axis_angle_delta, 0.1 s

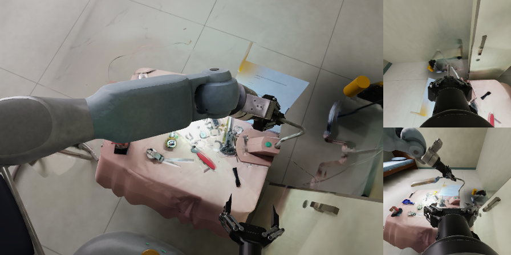R 427 -200 234, 82 14 -55, 15 -99 -2, 104. L 661 -216 216, 28 -63 -72, -94 -4 -33, 10. Camera 357 -67 949, 25 10 -96, 38 -93 0

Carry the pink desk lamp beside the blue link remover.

left position: 0.2 0.0 0.3; gripper: 0.0
